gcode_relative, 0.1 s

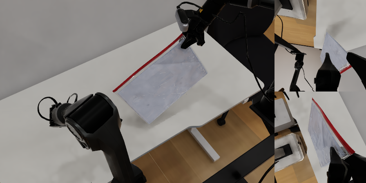R 311 -122 357, 19 39 -90, 92 -40 2, 20. L 248 219 232, -2 -75 -66, 98 10 -14, 50. Camera -210 408 1064, 49 -31 -81, -54 -84 0

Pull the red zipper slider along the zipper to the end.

T1 G91 G1 X5.8 Y-1.8 Z-8.4 A1.6 B2.5 C-2.6 S0.0
T2 G91 G1 X0.0 Y0.0 Z0.0 A0.0 B0.0 C0.0 S49.7
